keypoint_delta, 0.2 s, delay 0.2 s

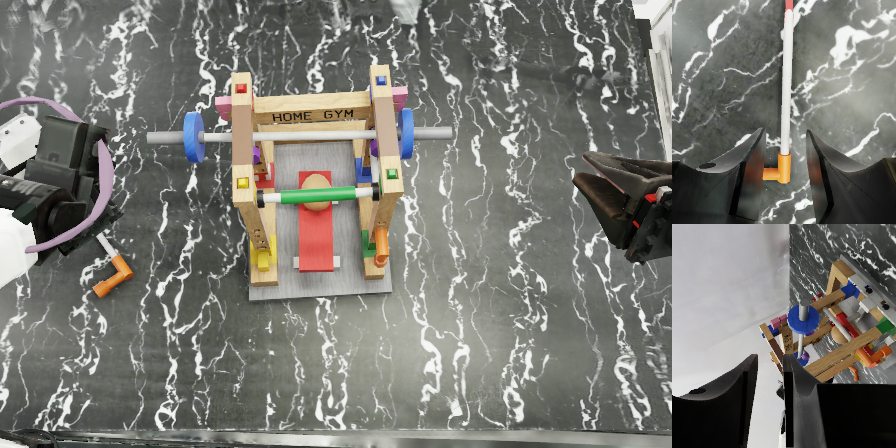R 264 517 244, -29 47 84, -5 87 -50, 19. L -318 734 272, -40 82 42, 74 1 67, 29. Camera 803, 2 94 34, 100 -2 0

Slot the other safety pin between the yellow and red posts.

R500500500500504498500496502 L506509488517515485507510483
